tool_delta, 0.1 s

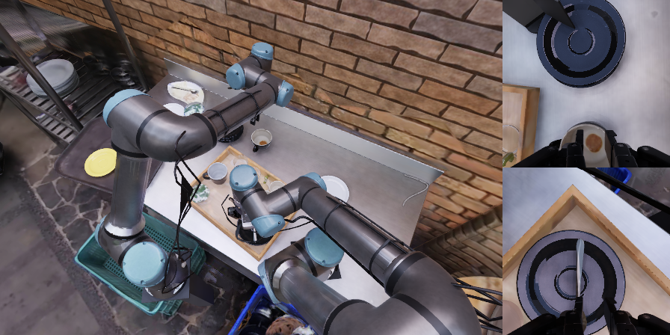R -34 927 344, 1 100 1, -100 1 -9, 27. L -6 875 762, -10 99 -13, 54 16 83, 27. Camera 1000, -2 86 52, 100 2 0

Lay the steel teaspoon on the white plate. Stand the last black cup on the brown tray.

R511477513500501503499 L458539533503500500499
